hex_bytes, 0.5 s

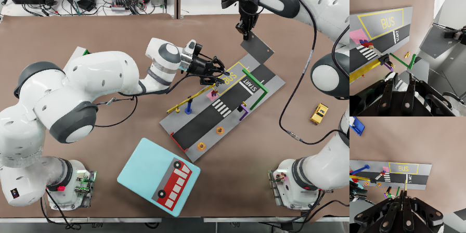R 316 750 649, 21 92 -32, 73 7 68, 4. L 211 794 467, 91 39 -17, 42 -80 43, 34. Camera 1045, -1 94 34, 100 1 0

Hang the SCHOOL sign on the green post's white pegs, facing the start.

763719AF87E6743848FFB7428229C489397998297C
